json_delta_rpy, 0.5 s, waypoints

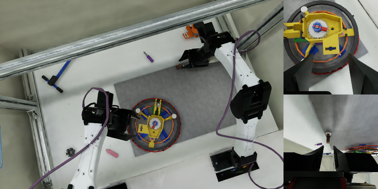R 486 -214 68, 7 28 -96, -100 9 -4, 35. L 262 94 133, -21 -40 -89, -88 48 -1, 69. Camera 233 70 956, 18 -5 -98, -28 -96 0

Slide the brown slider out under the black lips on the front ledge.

{"right": {"position": {"x": 1.6, "y": -7.4, "z": -4.1}, "rotation": {"roll": -0.8, "pitch": 1.1, "yaw": -1.7}}, "left": {"position": {"x": -0.2, "y": -0.1, "z": 0.2}, "grip": 0.79}}
